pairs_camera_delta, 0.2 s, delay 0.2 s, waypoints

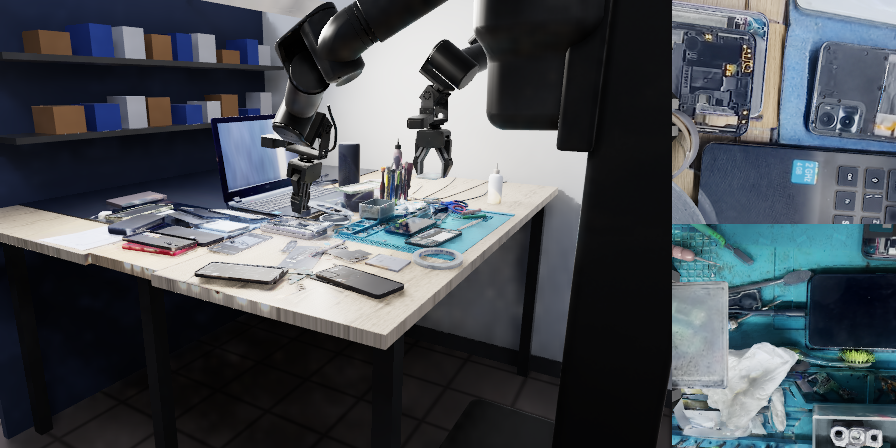R 267 -140 1427, 1 97 25, -84 -13 53, 63. L -94 -46 1320, -16 92 37, 47 -26 85, 11. Camera 352, 0 -97 -26

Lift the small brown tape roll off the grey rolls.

R: position x=+0 y=+0 z=+0 rotation rx=-0.1 ry=-0.8 rz=+0.3 grip=-4 | L: position x=-3 y=+1 z=-2 rotation rx=+0.0 ry=+0.1 rz=+0.2 grip=-10
